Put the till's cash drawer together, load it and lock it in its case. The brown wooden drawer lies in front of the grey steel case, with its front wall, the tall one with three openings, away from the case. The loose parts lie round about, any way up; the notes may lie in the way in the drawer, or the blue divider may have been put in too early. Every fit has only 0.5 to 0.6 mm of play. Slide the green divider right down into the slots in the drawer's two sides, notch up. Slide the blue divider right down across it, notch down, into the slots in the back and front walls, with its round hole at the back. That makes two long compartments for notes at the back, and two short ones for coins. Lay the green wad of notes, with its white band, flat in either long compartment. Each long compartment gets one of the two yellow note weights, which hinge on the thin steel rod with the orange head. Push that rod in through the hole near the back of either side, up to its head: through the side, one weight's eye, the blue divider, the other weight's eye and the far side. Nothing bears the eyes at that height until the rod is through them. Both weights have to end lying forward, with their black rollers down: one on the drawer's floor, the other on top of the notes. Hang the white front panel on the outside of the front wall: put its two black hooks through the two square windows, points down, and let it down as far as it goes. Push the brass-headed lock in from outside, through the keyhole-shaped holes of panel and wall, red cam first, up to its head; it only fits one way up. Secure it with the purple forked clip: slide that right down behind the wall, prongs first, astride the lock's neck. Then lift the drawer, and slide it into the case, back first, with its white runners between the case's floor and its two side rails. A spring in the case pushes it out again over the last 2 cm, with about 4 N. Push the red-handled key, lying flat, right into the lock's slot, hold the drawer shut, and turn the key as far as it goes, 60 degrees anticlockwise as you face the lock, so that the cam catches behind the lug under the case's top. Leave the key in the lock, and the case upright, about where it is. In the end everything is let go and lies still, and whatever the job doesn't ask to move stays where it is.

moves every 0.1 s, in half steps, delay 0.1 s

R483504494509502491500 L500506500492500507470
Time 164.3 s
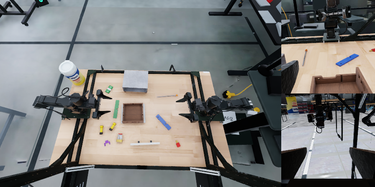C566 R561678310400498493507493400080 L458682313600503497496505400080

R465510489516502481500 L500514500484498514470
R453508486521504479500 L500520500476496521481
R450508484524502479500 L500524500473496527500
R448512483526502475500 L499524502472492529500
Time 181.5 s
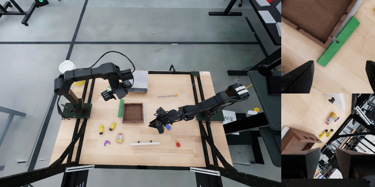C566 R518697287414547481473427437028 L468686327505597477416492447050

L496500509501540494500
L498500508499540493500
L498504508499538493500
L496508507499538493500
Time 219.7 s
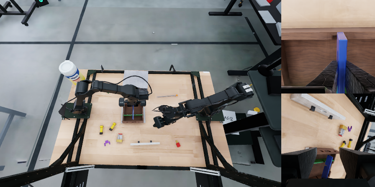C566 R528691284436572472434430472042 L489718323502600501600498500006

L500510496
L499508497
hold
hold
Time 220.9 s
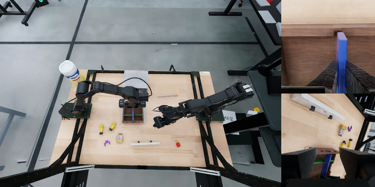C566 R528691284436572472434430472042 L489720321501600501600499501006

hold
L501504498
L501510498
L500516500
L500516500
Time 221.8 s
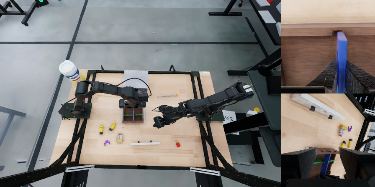C566 R528691284436572472434430472042 L489721321503600501600497501006

L498526499
L498526499
L498528499
L498532499
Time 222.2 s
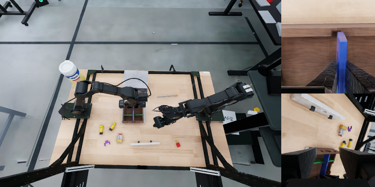C566 R528691284436572472434430472042 L489722321504600501600496501006

L500536500
L498536499
L500534500
L498534499
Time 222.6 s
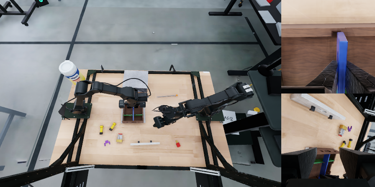C566 R528691284436572472434430472042 L489722321505600501600495501006

L501534498
L500532500
L500532500
L498534499
L501532498
L500532500
L498532499
L500532500
L500532500
L498532499
L500532500
L498532499
L500530500
L498532499
L498530499
L498530499
L497522501
L499512502497500505495
L497504501496500504495
L496496503
L496492503498500504495
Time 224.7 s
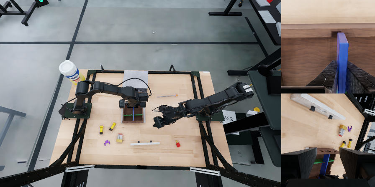C566 R528691284436572472434430472042 L489722321503600500600497501006

L500500500500500500495
L500500500500500500495
hold
hold
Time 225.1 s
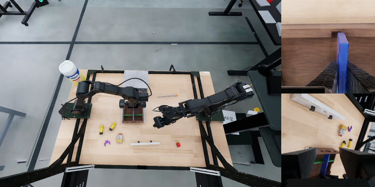C566 R528691284436572472434430472042 L489723321502600499600498501006

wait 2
L497496501497500501495
L496490503495498502495
L495490502490498502495
L496492500488500501495
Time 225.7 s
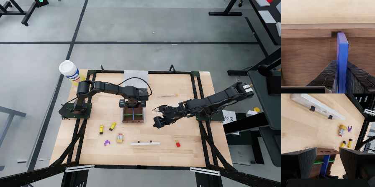C566 R528691284436572472434430471042 L488722322500600496600500502006

L498494499493500501495
L501494498
L503496499
hold
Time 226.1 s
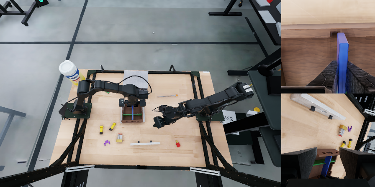C566 R528691284436572472434430471042 L488722321499600493600501502006

hold
L503496499
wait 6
L500502500502500501495
L498504499504500502495
L501506498506500501495
L503506499508500502495
L499506497507500504495
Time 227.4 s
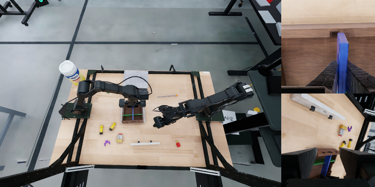C566 R528691284436572472434430471042 L488722321499600495600501501006

L501506498507500504495
L500504500
hold
L498504499500498500495
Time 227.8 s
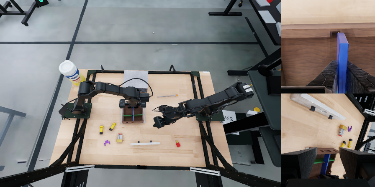C566 R528691284436572472434430471042 L488722321498600499600502501006

L497504501
L495504502501496498495
L496502500
L494504499499496497495
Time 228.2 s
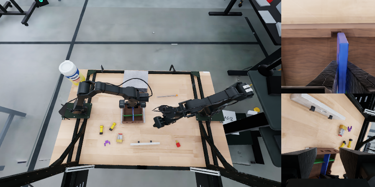C566 R528691284436572472434430471042 L488723321500600499600501503006

L496504500
L496502500
hold
L496504498
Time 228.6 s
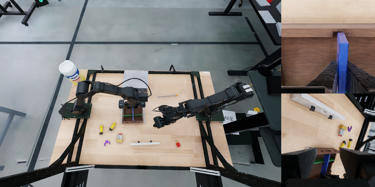C566 R528691284436572472434430471042 L488723321501600499600499504006

hold
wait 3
L496502500
L493502501
L496502500
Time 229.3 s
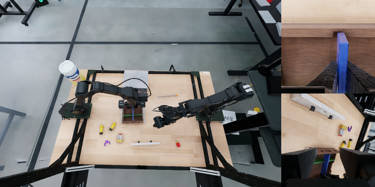C566 R528691284436572472434430471042 L488723321502600499600498504006

hold
hold
hold
hold
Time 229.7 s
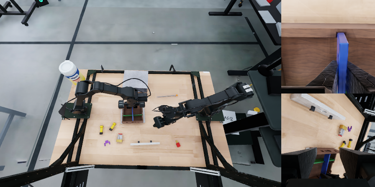C566 R528691284436572472434430471042 L487723321501600499600499505006

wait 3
L500504500498500499495
L500508500494500499495
L500508500491502500495
L500508500493502501495
L500504500
hold
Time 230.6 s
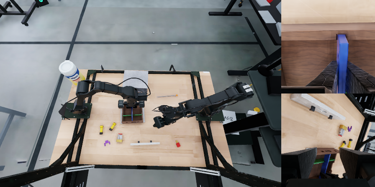C566 R528691284436572472434430471042 L486725320499600494600501504006

L502504501
L502508501
L502506501
L501508498
L501510498
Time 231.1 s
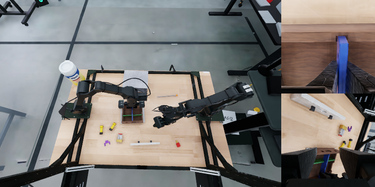C566 R528691284436572472434430471042 L486726320500600494600501504006

L502508501
hold
hold
hold
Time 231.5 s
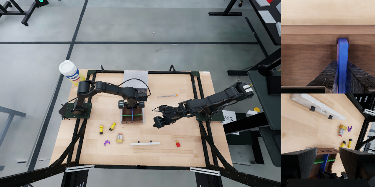C566 R528691284436572472434430471042 L486727320499600494600501504006

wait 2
L503504499
L500510500
L500512500
L500512500
L500510500
L500510500
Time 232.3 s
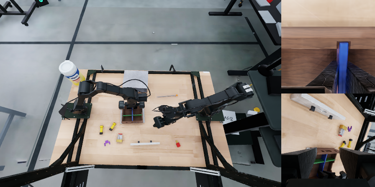C566 R528691284436572472434430471042 L486729320500600494600501504006

L500510500
L500508500
L498506499
L500506500
L499506502
L498506499
L498506499
L499506502
L500506500
L498506499
L499506502
L498508499
L498506499
L497508501
L497506501500500500514
L498508499499500502510
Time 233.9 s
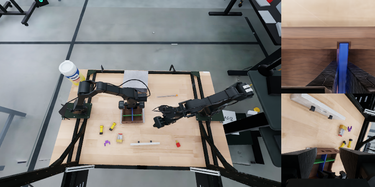C566 R528691284436572472434430471042 L486729320500600494600500504007

L500506500500500500508
hold
hold
L498504499
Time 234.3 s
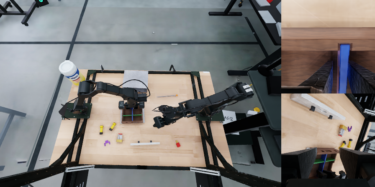C566 R528691284436572472434430471042 L486730320500600494600500504014

L497482501
L498458504
L491442509
L485434513500504500500
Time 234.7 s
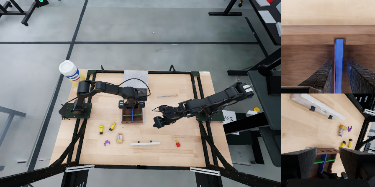C566 R528691284436572472434430471042 L486725321500600494600500504015

L468450529500510500540
L453466539503516499540
L448478541503516499529
L447478538503516499509
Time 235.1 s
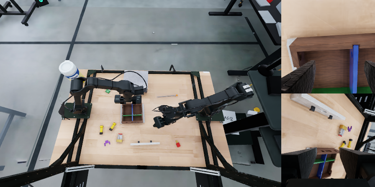C566 R528691284436572472434430471042 L480716327500600495600500496051

L445478542503516499500
L445478544504518500500
L444484546504518502500
L442488545502518501500
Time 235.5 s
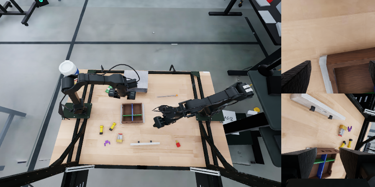C566 R528691284436572472434430471042 L470712336501600496599499485055

L442492545503518499500
L444502546503518499500
L445512544504518500500
L445518544504518500500
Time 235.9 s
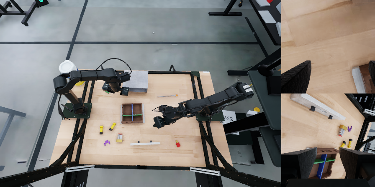C566 R528691284436572472434430471042 L458711345500600497596499472055

L447524543503516499500
L448528541503516499500
L449528539502516501500
L470516523502510501500
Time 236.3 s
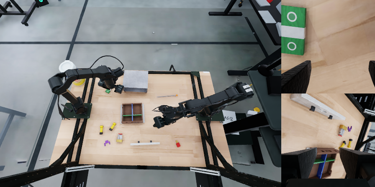C566 R528691284436572472434430471042 L446716355501600499592499460055

L477512520502508501500
L474514521502508501500
L470516523502510501500
L477512520503508499500
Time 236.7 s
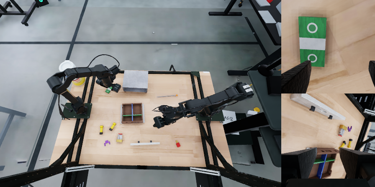C566 R528691284436572472434430471042 L442719358500600500589500455055

L483508512
L488506510500504500500
L489506508
L489506508500504500500
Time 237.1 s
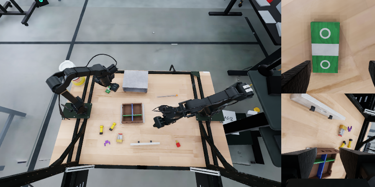C566 R528691284436572472434430471042 L439721361501600500588500452055

L490506506
L492506503
L493504505500502500500
L493504505500504500500
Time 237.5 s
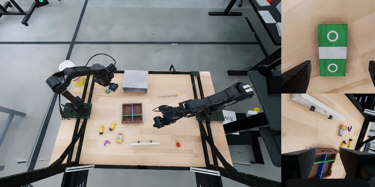C566 R528691284436572472434430471042 L437722362501600500587500451055

L493504505
L496502500
hold
hold
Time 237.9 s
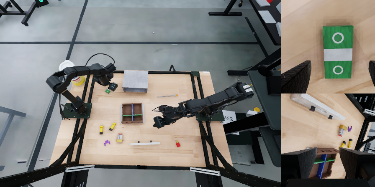C566 R528691284436572472434430471042 L436722363501600500586500449055

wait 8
L500514500503498499500
L500530500501496498500
L500532500
L500526500500498500500
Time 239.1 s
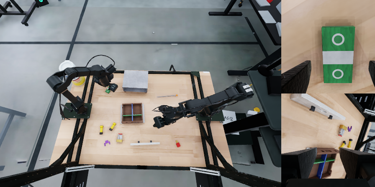C566 R528691284436572472434430471042 L436726363501600501587499450055

L500522500
L500520500
L499512502
L502504501
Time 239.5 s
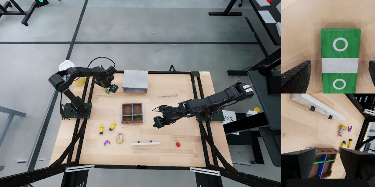C566 R528691284436572472434430471042 L436730363501600501587499451055

L500502500500498500460
L502500501500500500460
L502500501500500500460
L500500500500500500468
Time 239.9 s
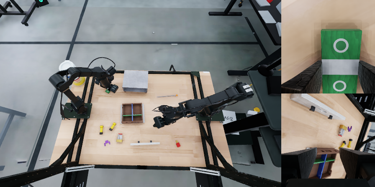C566 R528691284436572472434430471042 L436730363501600501587499451033

L500500500500500500468
L500500500500500500468
L500482500
L500464500
L500458500
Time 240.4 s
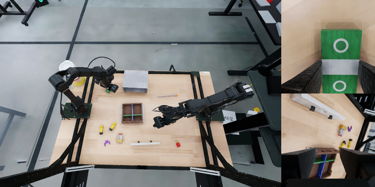C566 R528691284436572472434430471042 L436727363502600502587499451033

L501464498
L501478503
L499492502
hold
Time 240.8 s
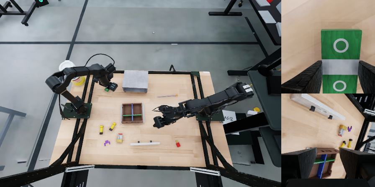C566 R528691284436572472434430471042 L436722363501600501587499451033

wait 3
L512482486
L522464473500498500490
L540470460501490498490
L547488452500482500490
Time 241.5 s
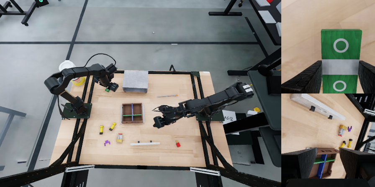C566 R528691284436572472434430471042 L439718359501600501588499452033

L549498446500478500490
L549498446499478497490
L549498446499480497490
L551500447500480500490
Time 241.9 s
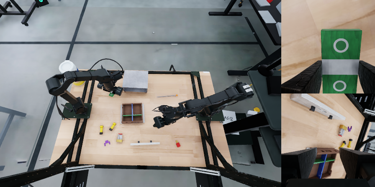C566 R528691284436572472434430471042 L448717349501600501594499465033

L532500467500486500490
L532500467501486498490
L542498456501484498490
L552498445500480500490
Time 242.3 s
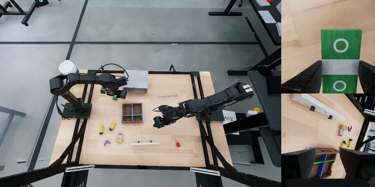C566 R528691284436572472434430471042 L456717340501600502597499475033

L532500467500486500490
L530500466500488500490
L542498456498482499490
L552498445499478497490
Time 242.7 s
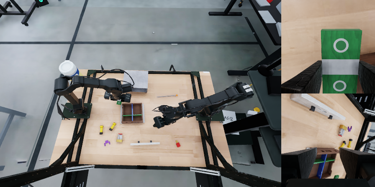C566 R528691284436572472434430471042 L464717332501600502599500486033

L533498465501486498490
L526500470500490500490
L529500470500488500490
L531500469500488500490
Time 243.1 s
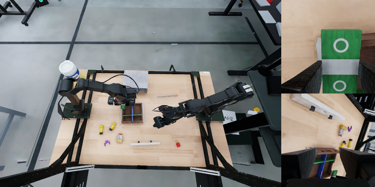C566 R528691284436572472434430471042 L471717324501600502600499496033

L524500474500490500490
L518498482500494500490
L513504487
L512508490
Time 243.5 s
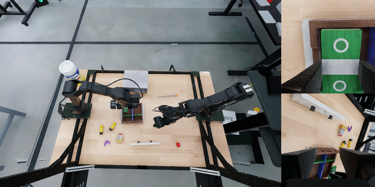C566 R528691284436572472434430471042 L475717319500600503600500503033

L509510491
L508508493
L507506495
L505506494500498500490
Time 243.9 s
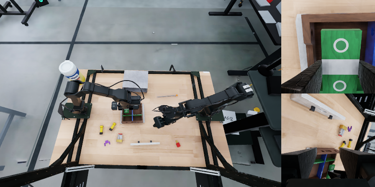C566 R528691284436572472434430471042 L476719317500600503600500503033

L505506494
L508506493
L506504496
hold
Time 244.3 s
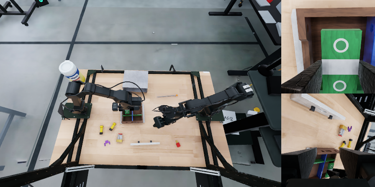C566 R528691284436572472434430471042 L477720316500600503600500503033

hold
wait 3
L502514501
L503524499
L501528498498500499490
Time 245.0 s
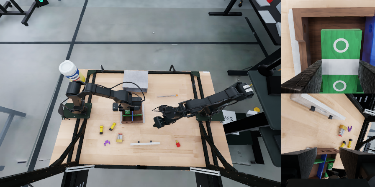C566 R528691284436572472434430471042 L478722316500600503600500504033

L501514498
L501512498
L500514500
L498516499
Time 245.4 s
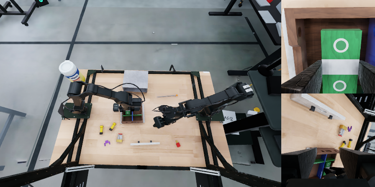C566 R528691284436572472434430471042 L478725316501600502600499504033

L501512498
L499506497
L500508500
L500510500
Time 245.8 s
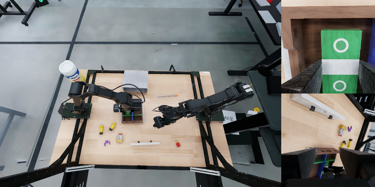C566 R528691284436572472434430471042 L478727316501600502600499504033

L500510500
L498508499
L498504499
hold
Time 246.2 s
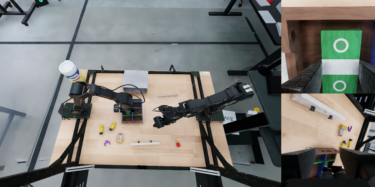C566 R528691284436572472434430471042 L478729316501600502600499504033

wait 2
R513508518511494501492 L498500499500500500514
R528516534524488501492 L498502499500500500511
R540526549532484498495 L500486500500500500509
R543528553532482498500 L499468502
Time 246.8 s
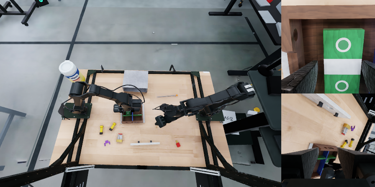C566 R531692288437574476436433461035 L478729316501600502600499504043

R527518536521490499500 L500474500
R528518534519488498500 L497474501
R537522543524484496500 L499466502
R530520538521486497500 L504470502
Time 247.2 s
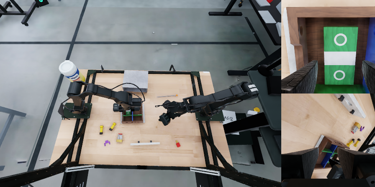C566 R538696297440578482440442445035 L478723316501600502600499504043

R531518536520486496500 L498478499
R538522546522484496500 L500476500
R531522540520484496500 L500480500
R532520538518484496500 L498492499
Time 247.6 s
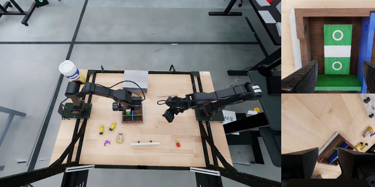C566 R544700305444582488446453430035 L478718316501600502600499504043

R539524547520482496500
R535522542518482496500
R534522539516482495500
R539524547519480494500
